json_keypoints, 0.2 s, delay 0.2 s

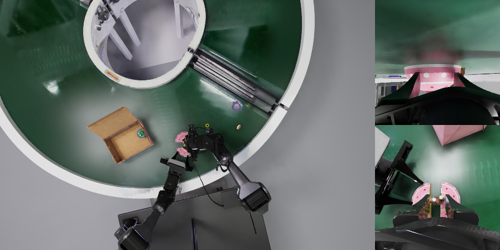R 340 -70 87, 6 51 -86, 99 -15 -2, 27. L 283 -37 27, 74 -45 -49, 53 85 2, 48. Camera 380 -85 1189, 4 -2 -100, -26 -97 1
{"right": {"points": [332.5, -131.9, 190.1, 316.7, -66.9, 87.8, 363.3, -73.9, 86.9]}, "left": {"points": [193.5, 16.6, 86.1, 300.7, -8.7, 27.5, 264.8, -66.2, 26.0]}}

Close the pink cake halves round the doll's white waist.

{"right": {"points": [335.5, -133.4, 190.6, 322.7, -69.8, 87.6, 364.2, -75.5, 87.4]}, "left": {"points": [207.8, 13.6, 81.8, 314.2, -11.3, 21.8, 278.0, -68.8, 20.0]}}
